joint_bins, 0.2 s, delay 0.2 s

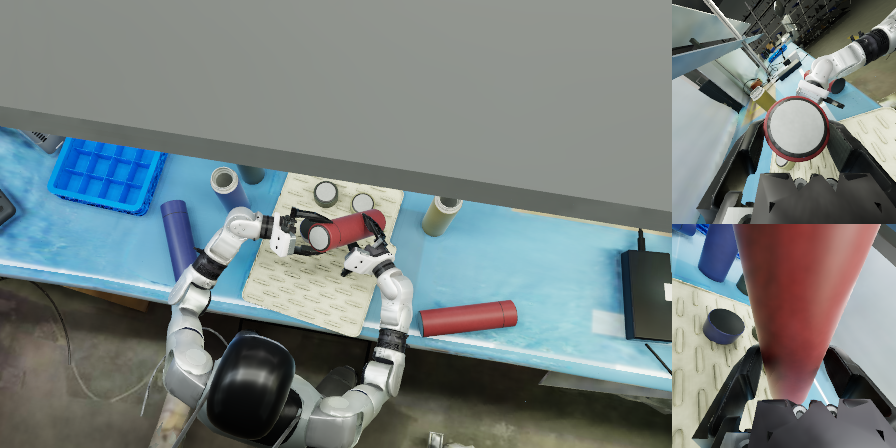R joints -38 -23 6 25 -16 -20 39, 412 -60 128, 67 72 -18, 60 -39 70, 62. L joints -51 32 -15 13 -13 -7 -64, 342 -9 220, 20 -96 -21, -80 -3 -60, 61. Camera 53 -124 1328, 28 9 -96, 30 -95 0

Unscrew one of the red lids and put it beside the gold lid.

140 139 127 121 117 128 102 66 154 114 134 82 124 172 173 61
